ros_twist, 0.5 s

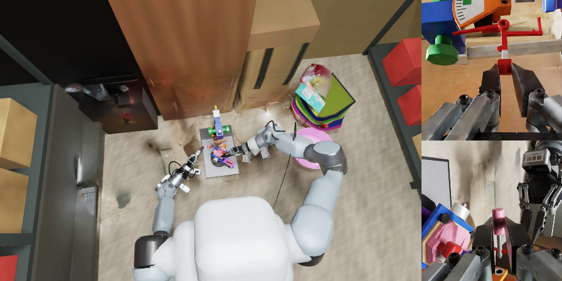R 422 -47 181, -11 87 -47, -8 47 88, 11. L 478 58 189, 73 -68 1, 6 5 -100, 13. Camera 51 38 1493, 34 -2 -94, -11 -99 -1

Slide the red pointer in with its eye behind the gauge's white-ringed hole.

right_twist: {linear: {x: 0.000, y: 0.001, z: 0.000}, angular: {x: 0.00, y: 0.00, z: 0.00}}
right_gripper: {position: 0.000}
left_twist: {linear: {x: 0.003, y: -0.025, z: -0.008}, angular: {x: 0.00, y: -0.02, z: -0.02}}
left_gripper: {position: 0.000}
